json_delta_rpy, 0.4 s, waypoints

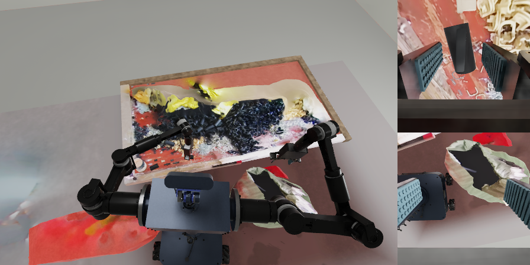R 279 -464 367, 3 2 -100, -4 -100 -2, 84. L 416 45 46, 0 0 -100, 98 -21 0, 45. Camera -129 -31 1429, 47 1 -88, 5 -100 1

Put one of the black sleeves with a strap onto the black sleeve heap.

{"right": {"position": {"x": 0.1, "y": 0.0, "z": 0.0}, "rotation": {"roll": 0.1, "pitch": 0.0, "yaw": -0.1}}, "left": {"position": {"x": -0.4, "y": 0.7, "z": -21.2}, "rotation": {"roll": 0.0, "pitch": 0.0, "yaw": -0.4}, "grip": 0.57}}
